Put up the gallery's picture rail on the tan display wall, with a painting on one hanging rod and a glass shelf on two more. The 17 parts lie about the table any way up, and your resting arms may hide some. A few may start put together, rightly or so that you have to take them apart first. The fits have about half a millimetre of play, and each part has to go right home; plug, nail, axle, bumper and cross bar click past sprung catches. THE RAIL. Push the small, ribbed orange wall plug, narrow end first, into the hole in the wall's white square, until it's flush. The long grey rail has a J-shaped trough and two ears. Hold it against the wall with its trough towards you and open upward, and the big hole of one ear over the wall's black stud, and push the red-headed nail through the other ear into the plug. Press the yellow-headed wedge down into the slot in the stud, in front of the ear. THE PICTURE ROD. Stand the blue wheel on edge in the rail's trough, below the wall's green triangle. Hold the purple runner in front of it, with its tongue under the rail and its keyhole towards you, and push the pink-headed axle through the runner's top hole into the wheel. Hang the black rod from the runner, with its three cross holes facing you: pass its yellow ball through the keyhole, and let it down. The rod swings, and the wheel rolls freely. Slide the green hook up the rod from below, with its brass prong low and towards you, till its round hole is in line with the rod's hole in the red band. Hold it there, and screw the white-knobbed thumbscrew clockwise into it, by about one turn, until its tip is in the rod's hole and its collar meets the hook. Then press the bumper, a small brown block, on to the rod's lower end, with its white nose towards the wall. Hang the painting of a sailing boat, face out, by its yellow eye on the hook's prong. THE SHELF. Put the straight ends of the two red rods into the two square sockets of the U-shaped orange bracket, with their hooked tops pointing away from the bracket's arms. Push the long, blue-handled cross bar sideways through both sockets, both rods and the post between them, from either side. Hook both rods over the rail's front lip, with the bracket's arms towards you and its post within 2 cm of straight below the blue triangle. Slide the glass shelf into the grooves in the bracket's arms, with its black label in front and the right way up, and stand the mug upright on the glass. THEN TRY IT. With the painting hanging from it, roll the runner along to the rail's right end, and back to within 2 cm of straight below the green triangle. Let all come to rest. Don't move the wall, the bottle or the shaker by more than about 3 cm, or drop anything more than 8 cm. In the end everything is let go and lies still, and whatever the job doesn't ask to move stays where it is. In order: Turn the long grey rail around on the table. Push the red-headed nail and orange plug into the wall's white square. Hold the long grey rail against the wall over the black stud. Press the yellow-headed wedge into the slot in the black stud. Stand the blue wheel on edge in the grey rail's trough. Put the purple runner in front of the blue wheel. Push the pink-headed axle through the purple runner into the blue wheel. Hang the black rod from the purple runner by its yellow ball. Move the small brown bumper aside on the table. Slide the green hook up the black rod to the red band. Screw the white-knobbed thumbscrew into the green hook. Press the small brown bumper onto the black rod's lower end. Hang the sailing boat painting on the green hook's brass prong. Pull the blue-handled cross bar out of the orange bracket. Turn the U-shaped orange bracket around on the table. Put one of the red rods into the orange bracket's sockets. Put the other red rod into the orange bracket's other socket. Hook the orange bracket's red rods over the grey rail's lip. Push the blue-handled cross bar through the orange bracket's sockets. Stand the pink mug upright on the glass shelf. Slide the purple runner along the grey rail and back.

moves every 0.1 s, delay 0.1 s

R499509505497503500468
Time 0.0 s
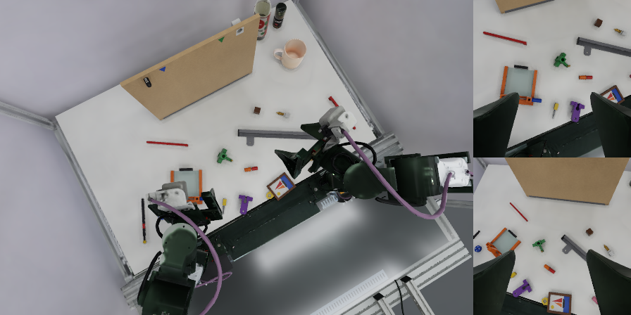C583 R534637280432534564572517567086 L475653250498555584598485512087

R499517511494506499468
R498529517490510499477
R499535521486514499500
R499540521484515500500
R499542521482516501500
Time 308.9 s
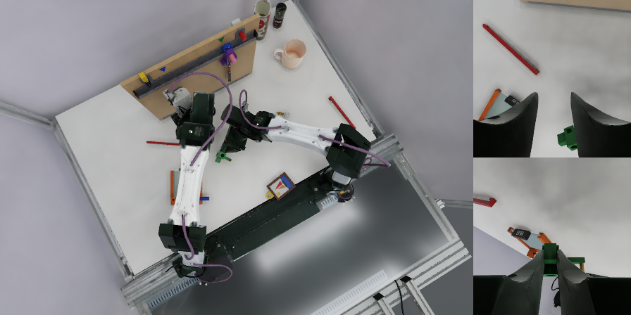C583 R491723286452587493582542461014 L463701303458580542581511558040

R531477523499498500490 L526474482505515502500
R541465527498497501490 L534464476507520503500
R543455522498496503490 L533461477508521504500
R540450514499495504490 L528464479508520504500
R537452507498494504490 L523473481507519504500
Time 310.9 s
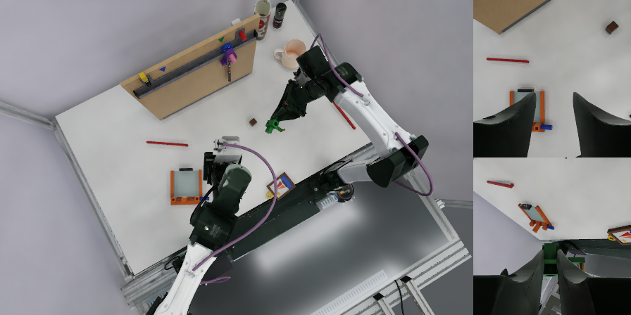C583 R534690307443582491578550461014 L489674273490559580598519498044

R463489488500496510490 L512513511512523506500
R455493489501496510490 L512510515513521505500
R450497491500498510490 L511508517514520505500
R450502493498500509490 L508506517514518505500
R448504492497501509490 L506504516515518505500
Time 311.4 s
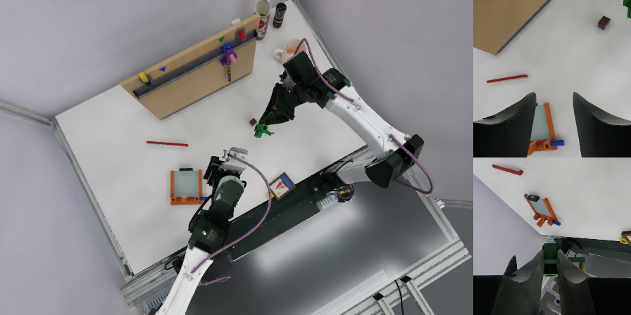C583 R521689303437577490576557469014 L491682274504551586594528479044

R460503493497501507490 L506500514513515504500
R460503491497501507490 L506500512514515504500
R460503489497501507490 L506501510516516505500
R457504486497500507490 L505504508516516506500
R459505484497500507490 L503504507517516508500
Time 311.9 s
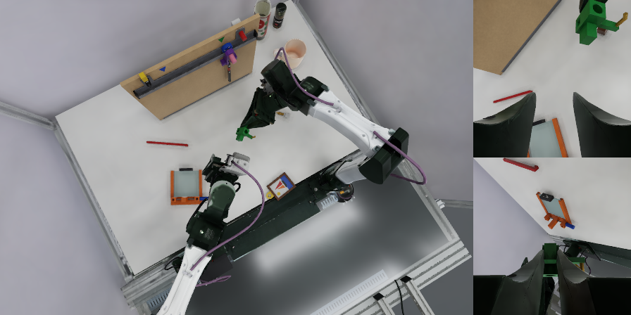C583 R507691300433573488573561469014 L490685276512543590589536471044

R465504487497501506490 L504498507518516507500
R472502490497502506490 L504496506517515507500
R478500493498502505490 L504494505515513506500
R485499496498502503490 L505494504518514507500
R490500497 L504498502519514509500
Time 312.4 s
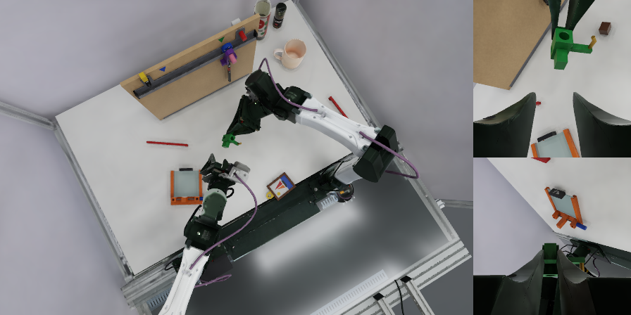C583 R497693296429569486569565468014 L489688276520533592581548466044

R494500498 L503500501516513508500
R495499498 L504496504516512508500
R495498497 L506491507517512507500
R495499497 L506494509515510506500
R496499498 L507497509512508505500
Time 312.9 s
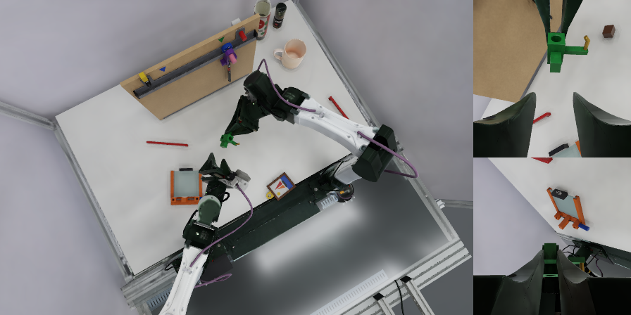C583 R496693295429569486569565467014 L489690276526522594573559466044

R497499499 L507498510509507503500
R499500500 L506498506507506502500
L505499503505505501500
L504500501504505501500
L503502500503504501500
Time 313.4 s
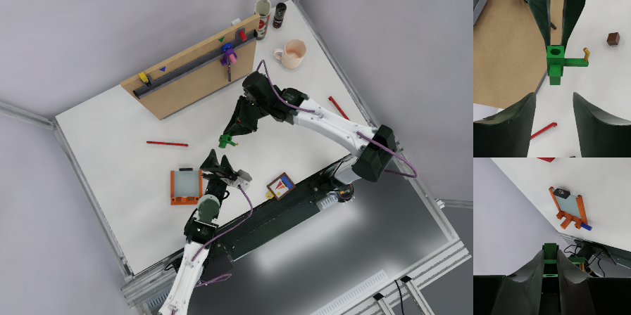C583 R495693295428568486568565466014 L490689279529517594570564467044

L503503500503504501500
L503503500503504501500
L503503500502504501500
L502501500501503501500
L502499500
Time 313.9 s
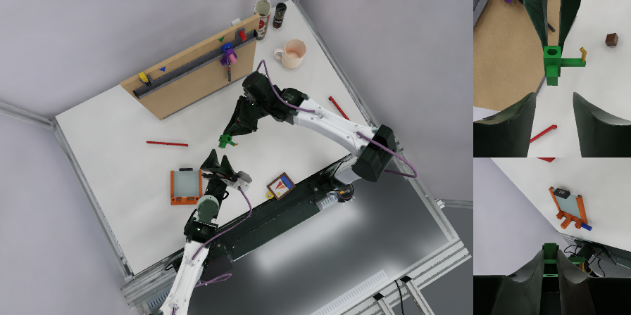C583 R495693295428568486568565466014 L491690279532516594568565466044

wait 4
L499502500
L499502500
hold
hold
L499502501
L499501502
L499501505
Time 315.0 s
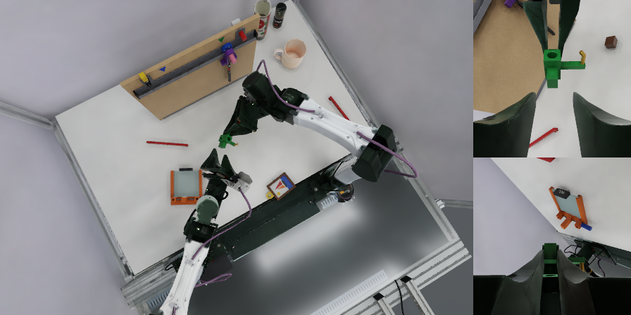C583 R495693295428568486568565466014 L491689279533515593568565466044

L499500506
L500498508
L501494509
L503490511503501498500
L504486512504501498500
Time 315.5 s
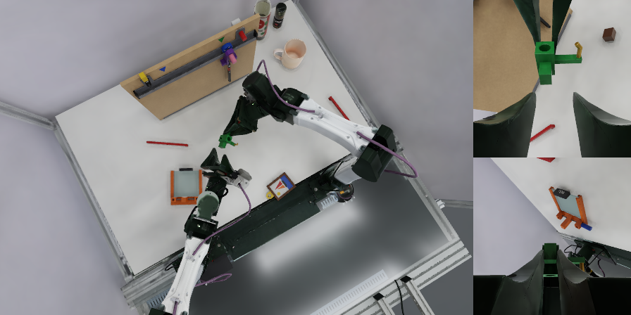C583 R495693295428568486568565466014 L490694281531520593567564463044

L505482513505501498500
L506479514506501498500
L507477514507501497500
L507478514506501497500
L507479513506501497500
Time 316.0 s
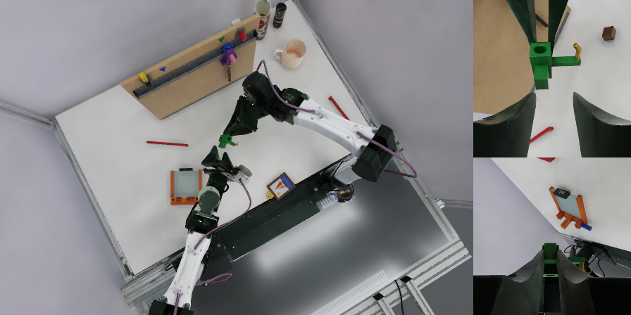C583 R495693295428568486568565466014 L491696283531521593567564463044

L507478512506501498500
L506478510506501497500
L506479508506501497500
L506479507506501498500
L506479507506501498500
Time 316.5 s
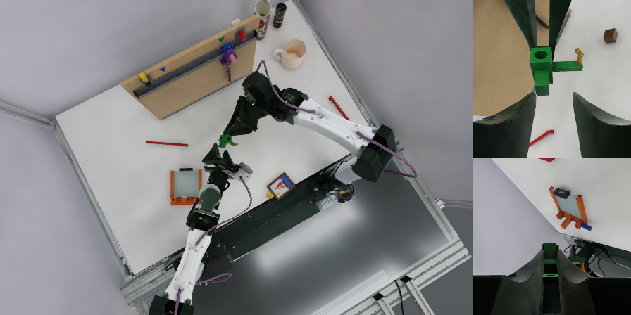C583 R495693295428568486568565466014 L491695285532520593567564463044

L505480506505501498500
L505482505505501498500
L504488503503501498500
L503495501
hold
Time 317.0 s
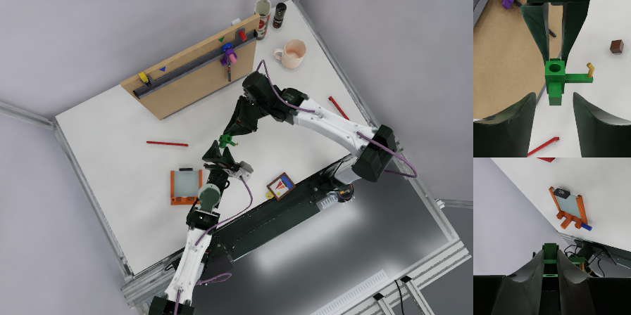C583 R495693295428568486568565466014 L492690286532515594568565466044

hold
hold
hold
L500501499500500500460
L500501499500500500460
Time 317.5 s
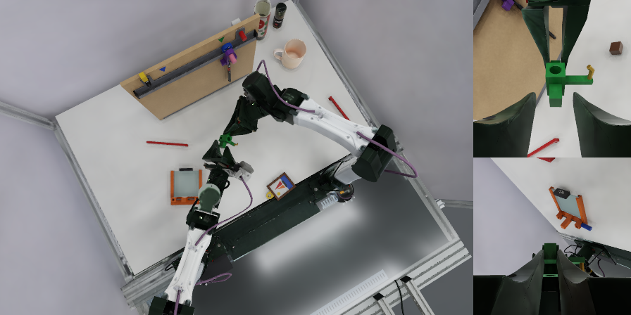C583 R495693295428568486568565466014 L492690286532515593568565466038

L500501499500500500469
L499500500500499500488
L499500500500499500487
L499500500500499500487
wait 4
R501501499500500500525
R501501499500500500525
R501501500500500500523
